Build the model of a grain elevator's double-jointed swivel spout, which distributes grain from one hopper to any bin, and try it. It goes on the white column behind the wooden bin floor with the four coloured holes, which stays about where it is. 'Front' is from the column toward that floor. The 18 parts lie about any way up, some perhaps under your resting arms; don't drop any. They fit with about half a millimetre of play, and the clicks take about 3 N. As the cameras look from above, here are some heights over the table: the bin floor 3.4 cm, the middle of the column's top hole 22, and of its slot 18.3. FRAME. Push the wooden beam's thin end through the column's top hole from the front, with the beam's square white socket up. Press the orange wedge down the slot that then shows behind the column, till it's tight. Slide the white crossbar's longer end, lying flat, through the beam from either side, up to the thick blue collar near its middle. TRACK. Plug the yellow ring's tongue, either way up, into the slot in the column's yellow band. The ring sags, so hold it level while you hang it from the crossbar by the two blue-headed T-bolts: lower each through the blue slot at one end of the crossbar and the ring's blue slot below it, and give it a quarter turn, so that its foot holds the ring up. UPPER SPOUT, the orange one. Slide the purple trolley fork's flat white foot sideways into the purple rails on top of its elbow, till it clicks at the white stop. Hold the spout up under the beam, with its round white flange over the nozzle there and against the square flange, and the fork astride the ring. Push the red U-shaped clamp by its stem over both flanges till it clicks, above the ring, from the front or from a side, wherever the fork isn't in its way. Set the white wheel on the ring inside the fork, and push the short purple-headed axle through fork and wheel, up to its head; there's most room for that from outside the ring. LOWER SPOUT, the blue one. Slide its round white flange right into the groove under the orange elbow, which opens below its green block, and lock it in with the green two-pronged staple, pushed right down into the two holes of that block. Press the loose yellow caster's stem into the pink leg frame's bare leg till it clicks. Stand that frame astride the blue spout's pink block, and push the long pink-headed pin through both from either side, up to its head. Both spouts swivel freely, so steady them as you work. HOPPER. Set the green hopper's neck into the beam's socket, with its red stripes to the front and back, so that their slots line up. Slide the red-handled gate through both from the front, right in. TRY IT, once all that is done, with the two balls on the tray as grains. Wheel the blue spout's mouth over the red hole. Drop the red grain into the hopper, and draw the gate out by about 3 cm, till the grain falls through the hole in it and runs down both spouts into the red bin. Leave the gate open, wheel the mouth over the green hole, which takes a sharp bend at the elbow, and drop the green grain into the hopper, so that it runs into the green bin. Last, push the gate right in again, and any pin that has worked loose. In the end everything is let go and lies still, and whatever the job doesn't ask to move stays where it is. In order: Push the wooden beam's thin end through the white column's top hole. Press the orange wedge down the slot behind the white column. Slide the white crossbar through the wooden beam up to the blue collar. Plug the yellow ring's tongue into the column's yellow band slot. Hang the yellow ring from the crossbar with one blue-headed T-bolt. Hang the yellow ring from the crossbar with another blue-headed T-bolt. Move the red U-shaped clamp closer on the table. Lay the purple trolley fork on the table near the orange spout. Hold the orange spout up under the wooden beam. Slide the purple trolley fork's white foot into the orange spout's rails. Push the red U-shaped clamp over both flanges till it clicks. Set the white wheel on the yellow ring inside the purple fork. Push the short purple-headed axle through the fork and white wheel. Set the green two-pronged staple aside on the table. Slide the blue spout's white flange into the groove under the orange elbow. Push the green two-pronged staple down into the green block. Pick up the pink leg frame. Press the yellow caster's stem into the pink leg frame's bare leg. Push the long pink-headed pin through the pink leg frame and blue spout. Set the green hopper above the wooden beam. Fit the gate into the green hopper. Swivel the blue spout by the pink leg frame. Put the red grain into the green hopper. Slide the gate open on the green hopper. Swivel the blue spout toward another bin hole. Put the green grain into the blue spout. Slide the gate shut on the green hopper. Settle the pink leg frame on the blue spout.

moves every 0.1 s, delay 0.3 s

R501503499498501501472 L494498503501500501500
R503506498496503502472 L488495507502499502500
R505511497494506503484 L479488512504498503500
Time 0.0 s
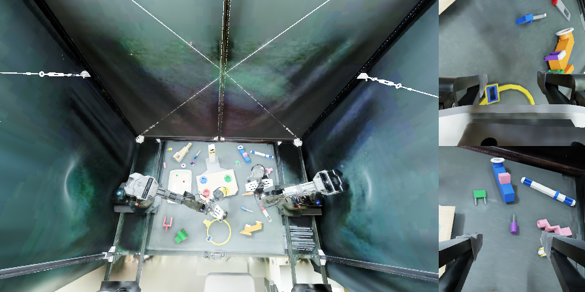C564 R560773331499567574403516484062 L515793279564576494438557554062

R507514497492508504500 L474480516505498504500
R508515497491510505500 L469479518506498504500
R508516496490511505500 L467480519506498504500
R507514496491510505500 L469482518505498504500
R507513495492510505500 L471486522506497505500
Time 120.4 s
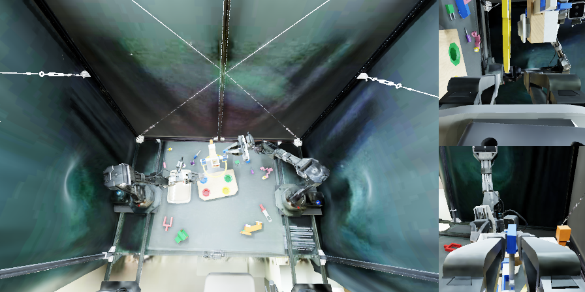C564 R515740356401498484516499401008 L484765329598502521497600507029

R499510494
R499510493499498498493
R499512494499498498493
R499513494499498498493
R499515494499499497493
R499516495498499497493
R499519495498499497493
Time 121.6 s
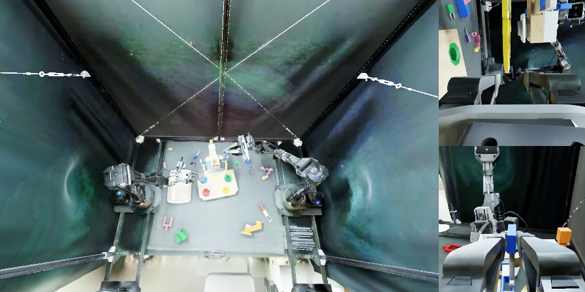C564 R514740356401496483517501401008 L484765329598502521497600507029

R499527494497499495493
R499529494497499494493
R500500500500500500493
hold
R500505499
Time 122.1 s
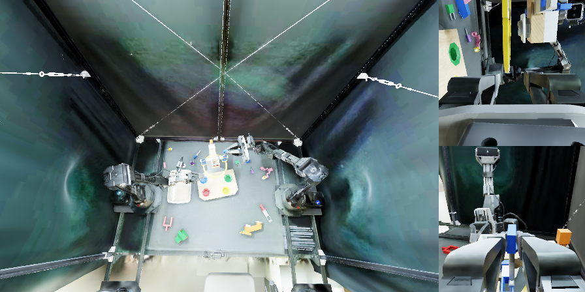C564 R514740356402494483517502401008 L484765329598502521497600507029

R499506498
R500506496498499497493
R500505494497499495493
R500505493497498495493
R499506493500498495493
R498505493502499495493
R497503495500499495493
R497503497497499495493
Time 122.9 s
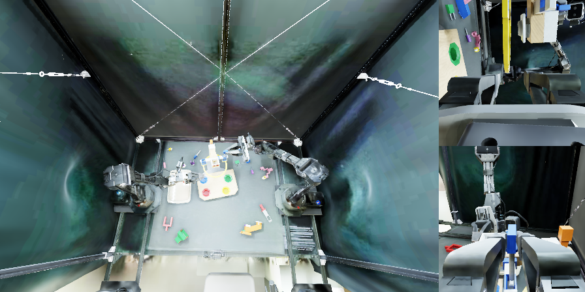C564 R515741356402497483517499401008 L484765329598502521497600507029

R499504497498499498493
R501505497500499501493
R501506496
R501508496
R500510497
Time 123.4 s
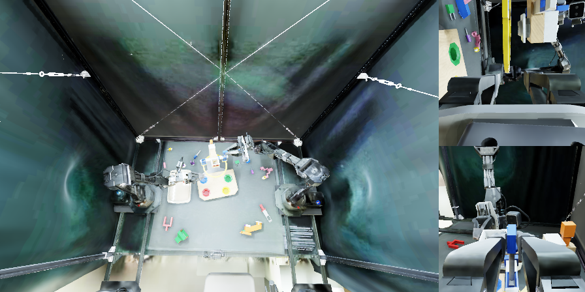C564 R514741355402501482518498402008 L484765329598502521497600507029

R501511497
R500510497
R500510497
R500511497498500498493
R500510497
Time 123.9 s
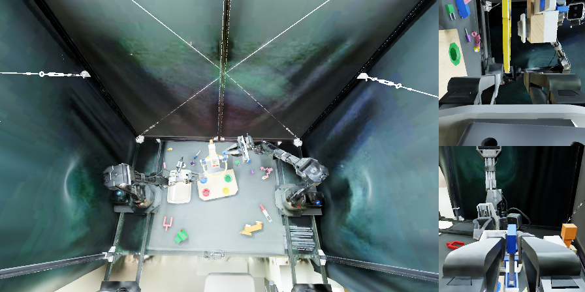C564 R514742355402499482518500402008 L484765329598502521497600507029

R500510497
R501510498499500497493
R500509497
R500509498
R500507498
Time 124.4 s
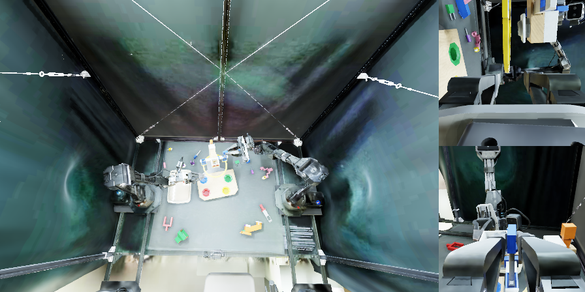C564 R514742355402498482518499402008 L484765329598502521497600507029

R501505497499498498493
R501506497
R500507497
R500505498
R501504499
R501506499
R501506499
R501505498
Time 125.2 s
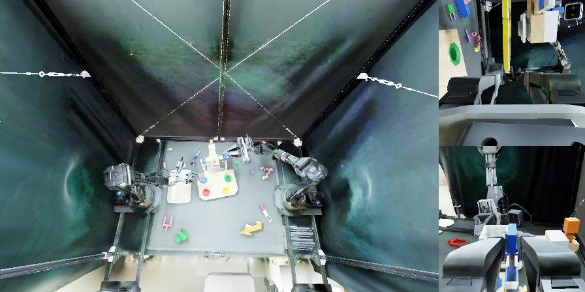C564 R514744355402500481519499402008 L484765329598502521497600507029

R501503499
R501505498
R501505498
R501504498
R501505498
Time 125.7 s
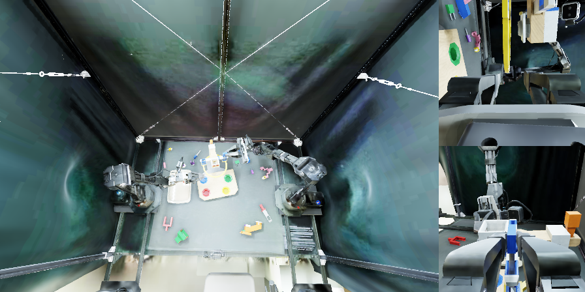C564 R514747355402501481519498402008 L484765329598502521497600507029

R501505498
R501504498
R501504498
R501504498
R501505498
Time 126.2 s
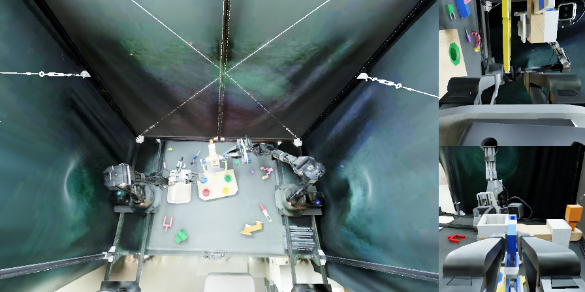C564 R514749355402501481519498402008 L484765329598502521497600507029

R501505498
R500504498
R501504498
R501504498
R501504497
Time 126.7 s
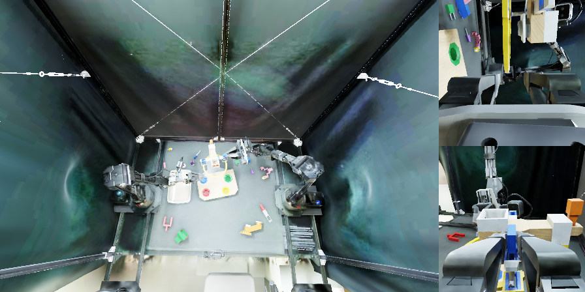C564 R514752355402500481519498402008 L484765329598502521497600507029

R501506497
R501507498
R501507497
R501507497
R501506497
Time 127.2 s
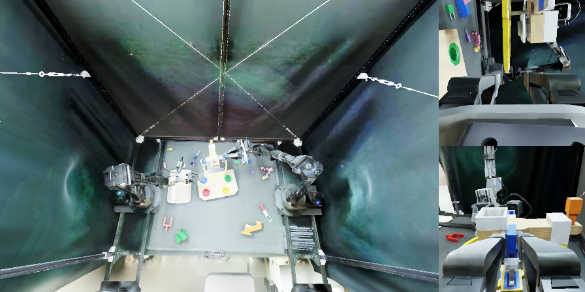C564 R514752355402499481519499402008 L484765329598502521497600507029

R501507497
R501508497
R501507497
R501507497
R501507497
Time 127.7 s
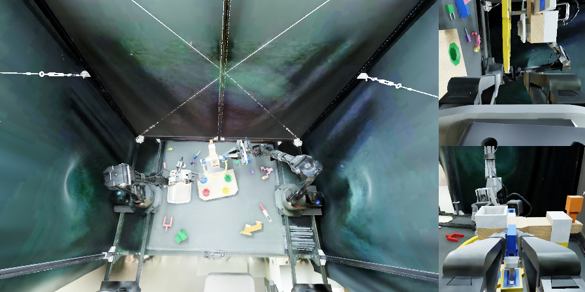C564 R514753355402498481519499402008 L484765329598502521497600507029

R501507497
R501508497
R501507497
R501507497
R501507497
R501508497
R501506497
R501507497
R501507497
R501508496
R501507497
R501507497 L503501500500500499500
R501507497 L507502500501500498500
R501507497 L514501501
R501507496 L519498501
R501507496 L519497502
R501507497 L515497502
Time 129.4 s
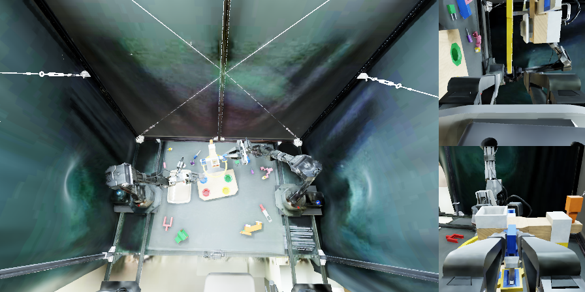C564 R514753355402498481519499402008 L485766329598501522497600507029

R501507497 L512497502
R501507497 L511497501
R501507497 L511497501
R501507497 L511498501
R501507496 L512497501
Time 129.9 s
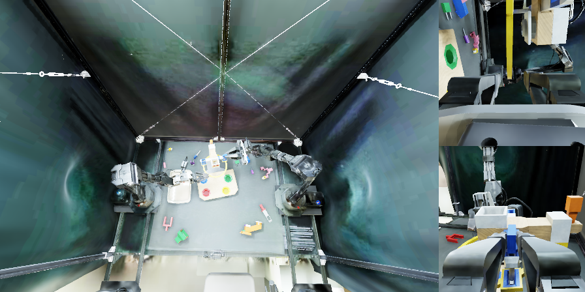C564 R514753355402498481519499402008 L491766330598501522498600508029

R501507497 L510497501
R501507497 L507497500
R501507497 L505496499
R501507497 L503496500
R501507496 L503496500
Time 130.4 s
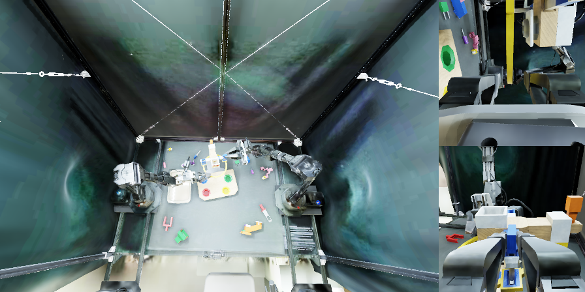C564 R514753355402498481519499402008 L494766331598501522498600508029

R501508497 L503496500
R501507497 L503496500
R501507497 L502498500
R501507497 L501498500
R501507496
R501507497
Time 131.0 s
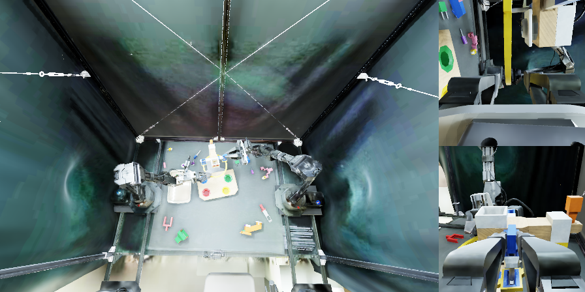C564 R514753355402498481519499402008 L495766331598500522498600508029

R501507497 L501496500
R501507497 L500494500
R501507497 L500492499
R501507497 L500488499
R501507496 L500487500
R501507497 L500488500
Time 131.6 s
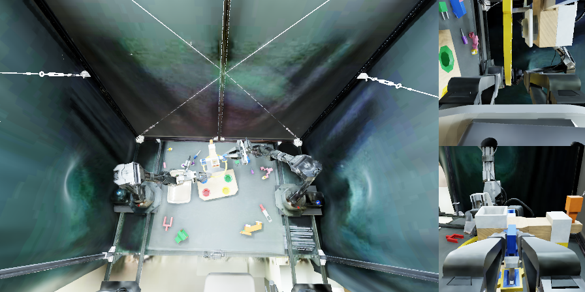C564 R514753355402498481519499402008 L495766331598501522497600508029

R501507497 L499488500
R501507497 L500487500
R501507497 L500487500
R501507497 L500488500
R501507497 L500487500
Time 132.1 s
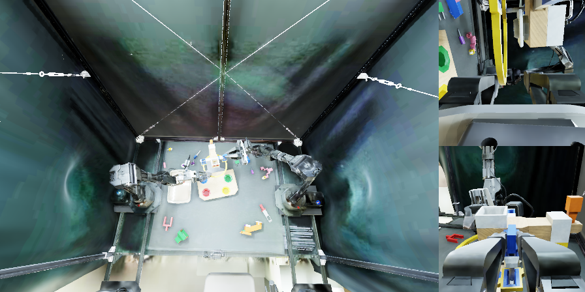C564 R514753355402498481519499402008 L495763331598501521497600508029

R501507497 L500488500
R501507497 L499489500
R501507496 L500490500
R501507497 L500490500
R501507497 L500489500
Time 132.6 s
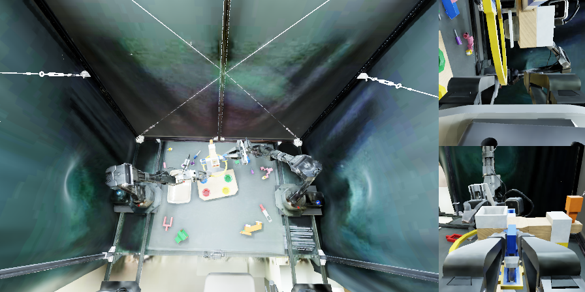C564 R514753355402498481519499402008 L495760331598501522497600509029

R501507497 L500489500
R501506497 L500489500
R501506498 L500490500
R501506498 L500488499499500497500
R501506497 L501488500500500497500
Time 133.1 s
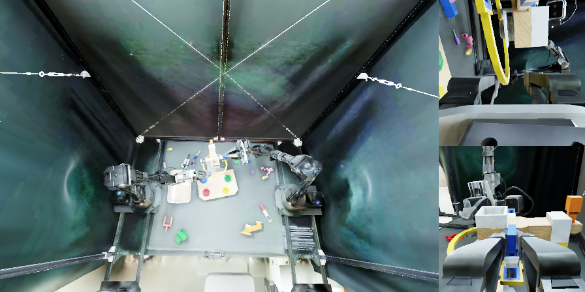C564 R514753355402498481519499402008 L495759331598502521496600509029

R501506498 L501488500500500497500
R501506497 L500488500500500496500
R501507497 L500489500500500496500
R500506497 L500489500500500496500
R501506497 L500500500500500500500
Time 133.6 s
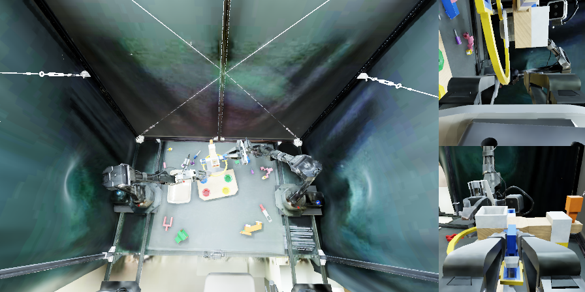C564 R514753355402498481519499402008 L495759331598503522496600508029

R501506497 L500500500
R501506497 L500501500
R501506497
R501506498
R501506498500504498493
R500506497501509499493
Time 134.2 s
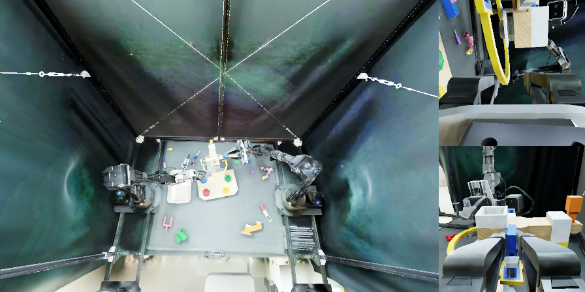C564 R514753355402498481519499402008 L495759331598503522496600508030

R500506498501512499493
R500505498501513499493
R500505500500517498493
R500505501500521498493
R501506501499523498493
R502507502499524498493
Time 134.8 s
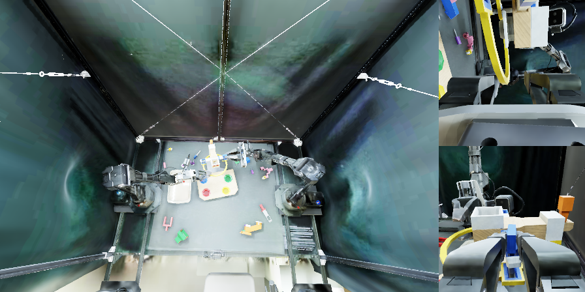C564 R514753355400497499501501400008 L495759331598503522496600508030

R502507503498524498493
R502507503497524498493
R503508502497520499493
R504508504497517499493
R503507503497514499493
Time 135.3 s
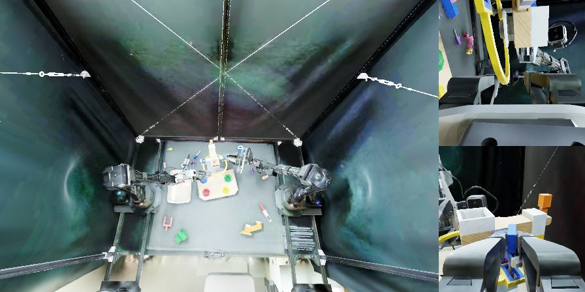C564 R513753354405498530470503405008 L495759331598503521496600508030

R504506504497513499493
R504507504498518499493
R504508504498522498493
R503507504497524499493
R503508504497525499493
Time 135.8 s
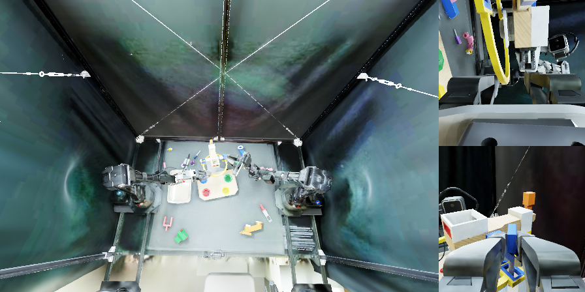C564 R514753354415498552448502415008 L495759330598503521496600508030

R503507504497525500493
R503508504497525500493
R503508503497525500493
R503507504498525500493
R503509503498525499493
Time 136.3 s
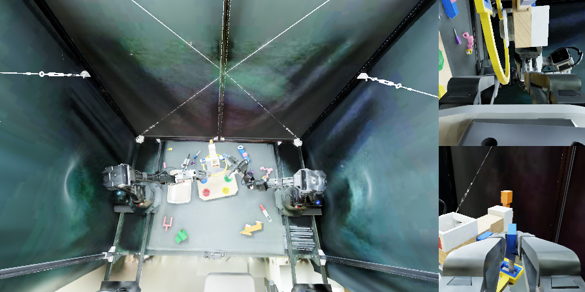C564 R514753354438498578422503438008 L495759330598503521496600508030

R503509502498525499493
R503508502498525499493
R503508502497525499493
R503508502497516499493
R502507502498508499493
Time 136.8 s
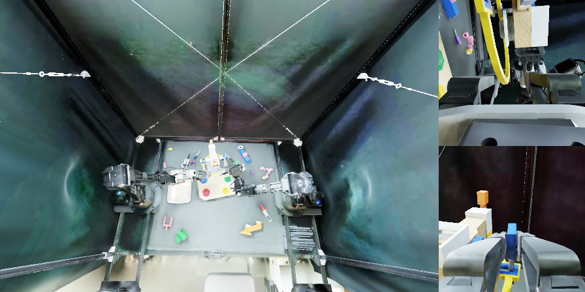C564 R514754355470498595405503470008 L495759330598503521496600508030

R502507502498503499493
R502507503
R502507502
R502507502
R502508502
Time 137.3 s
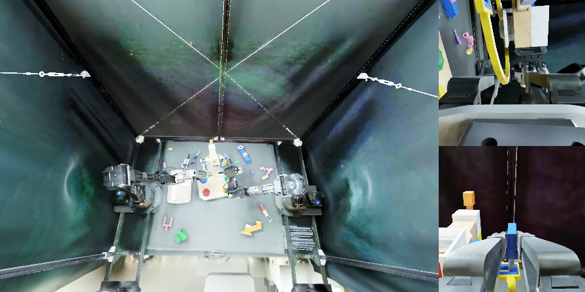C564 R514754355486498599401503486008 L495759330598503521496600508030

R502508502
R502507502
R502507502
R502507502
R502508502
R502508502
R502507502
R502507502
R502507502
R502507502
R502507502
R502507502
R502507502
R501506500499500499514
R500504498499500499510
R500503498499500498506
R499501498
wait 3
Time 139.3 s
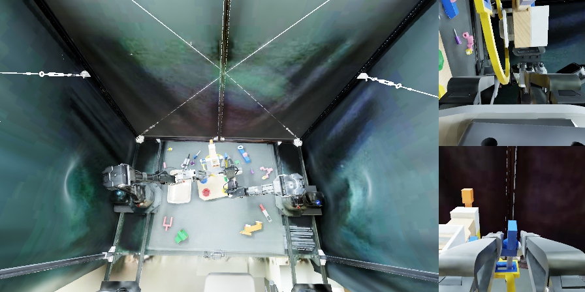C564 R514755355487498599401504487017 L495759330598503521496600508030

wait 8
R501502493 L500507500
R501504486 L499514500
R512504481 L486518498
R521505480498498498500 L473520497501499502500
R527501486 L462520500504496509500
R529493494 L457516506506493514500
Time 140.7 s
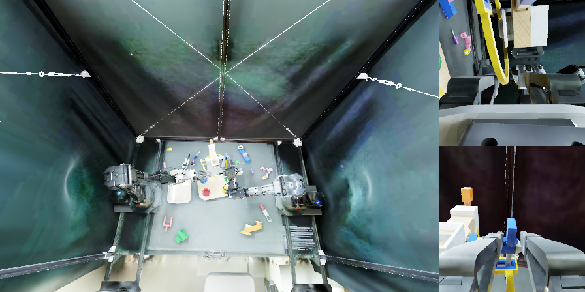C564 R516757352488500599401506488017 L494759330598499521499600509030

R520491499 L455517509507492519500
R509490499 L455521510507491522500
R503490499 L460528509506494524500
R501490499501499503500 L466533506504496526500
R501490499501499503500 L470537507503498527500
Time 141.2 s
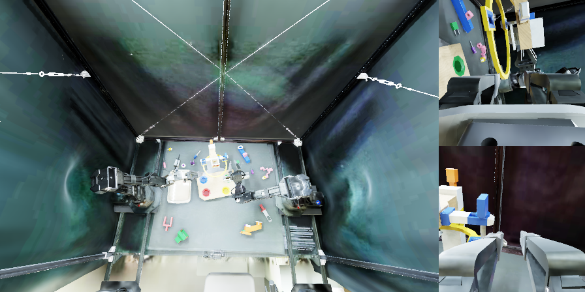C564 R525759349486503599401509486017 L480761331595510529485597518030

R500490499501499503500 L472537505502500527500
R500492499 L475536507502502527500
R499495499 L480532508502503526500
R500498500 L484529513502503526500
L486528517502503526500
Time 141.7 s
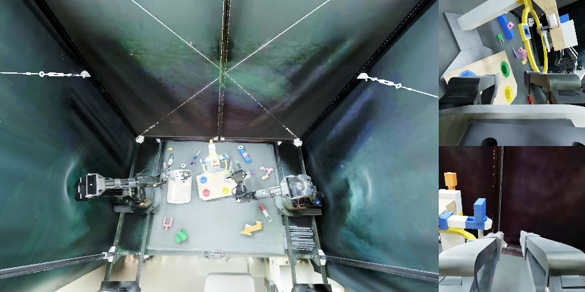C564 R526758349486502599401508486017 L468770334586538534453584526030

L486528521502504526500
L485528522500504526500
L482526522497502526500
L480525521496502526500
L476524522496504526500
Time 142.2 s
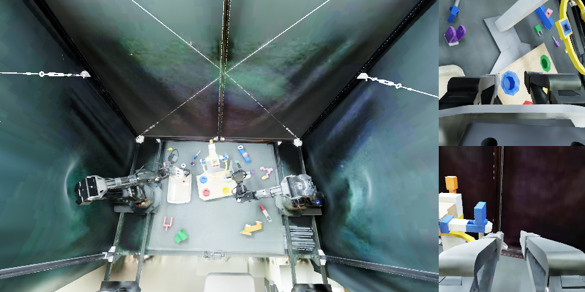C564 R526757349486501599401507485017 L462779341568566533427558536030

L474522521496505526500
L474519523494505525500
L475517522493505525500
L475515524491505524500
L475514524490506523500
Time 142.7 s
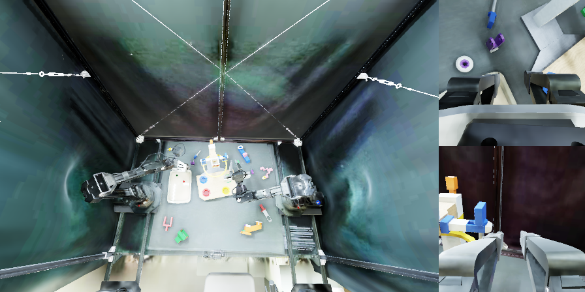C564 R526757349485501599401507485017 L454786351543586526414531540030

L481514527488506522500
L488514529486506522500
L497515528487505518500
L502514523489504513500
L503514517491503510500
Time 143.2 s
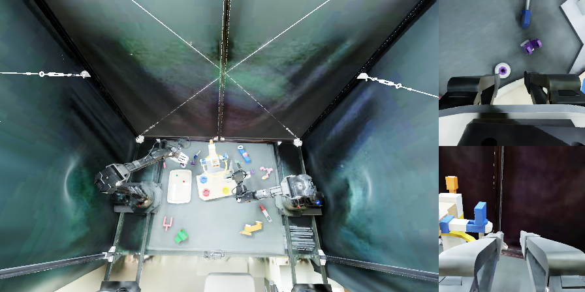C564 R526757349485501599401507485017 L447789362518597513412510547030

L502513513492502508500
L501511511493502507500
L499510509494501506500
L498509506495501505500
L497509504495500504500
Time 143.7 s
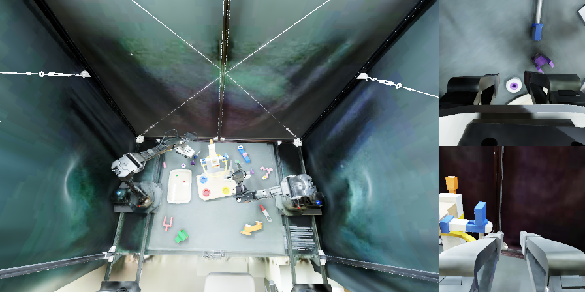C564 R526757349485501599401507485017 L450792371504600501415503553030

L497509504495500504500
L497509504496500504500
L497508504496500504500
L497508503496500504500
L495507501497499503500
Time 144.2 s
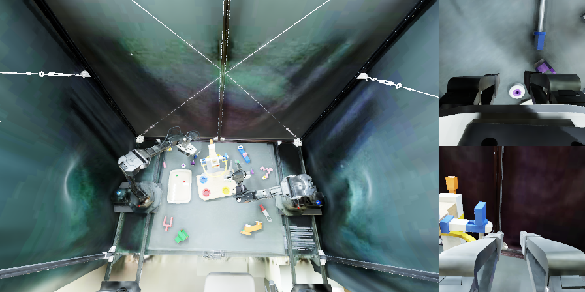C564 R526757349485501599401507485017 L451794375500600496417502556030

L495506499497498503500
L494505499498498503500
L495505498498498502500
L495505498498498502500
L495505498498498502500
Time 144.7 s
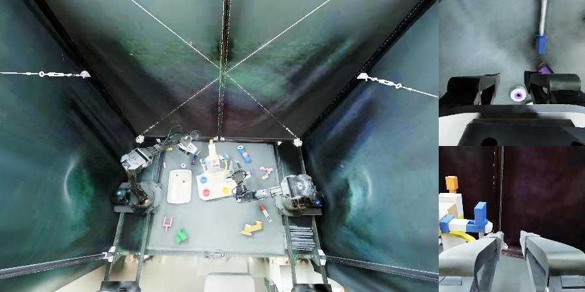C564 R526757349485501599401507485017 L451795376498600495418502557030

L495504497498499502500
L497502499
L498502499
L498502499
hold
hold
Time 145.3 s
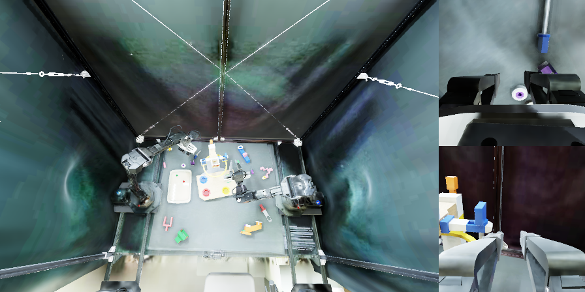C564 R526757349485502599401507485017 L451796376497600493417501556030

L504502499499500500495
L509502500499500500495
L519503500
L528503501
L533506498500502500500
L532507497
L528506497
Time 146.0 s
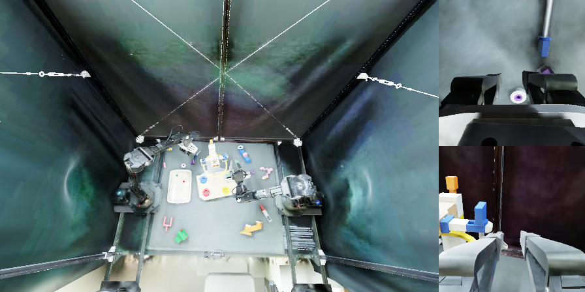C564 R526757349485502599401507485017 L453798377496600492416501554025

L521504498
L514505499
L511506498
L509506499
L508506498
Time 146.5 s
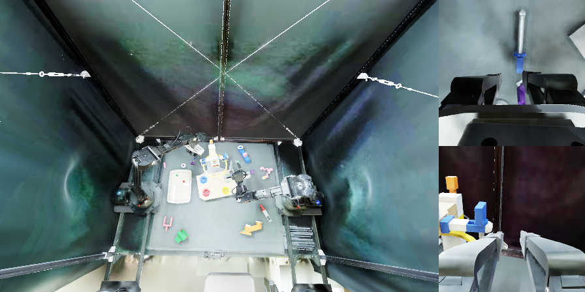C564 R526757349485502599401507485017 L462802375494599491417500555025

L507504498
L506505498
L505506497
L505507496
L503504496
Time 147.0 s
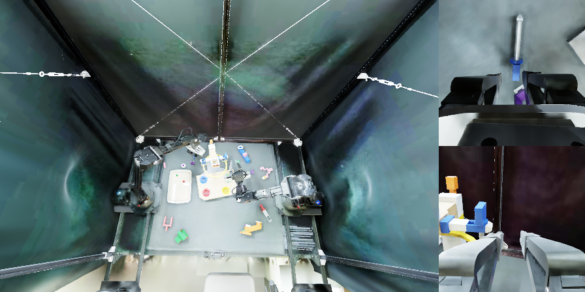C564 R526757349485502599401507485017 L463805376495600491416501555025

L503502496
L503501496
L504500496
L504500496
L503500497
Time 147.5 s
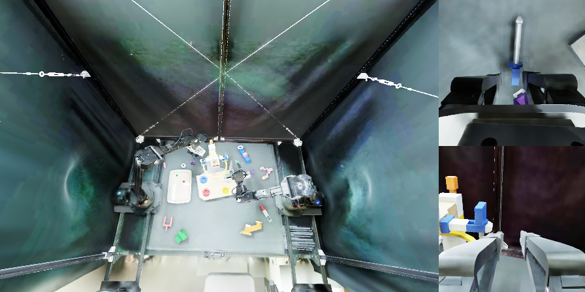C564 R526757349485502599401507485017 L463807376495600492416501555025

L502500498
hold
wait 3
L500500500500500500475
L500499500500500500475
L500500500500500500487
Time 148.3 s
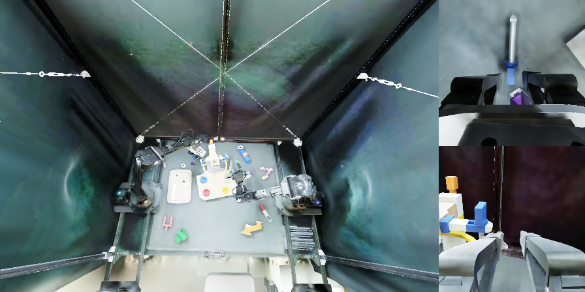C564 R526757349485502599401507485017 L464807375496600492417501556025

L500499500500500500492
L499500500500500500492
L499499501500500500492
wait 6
R505500497 L500493501
R510500494 L501485501
R519501489499499499500 L501472501
R526501486 L504459504503502498492
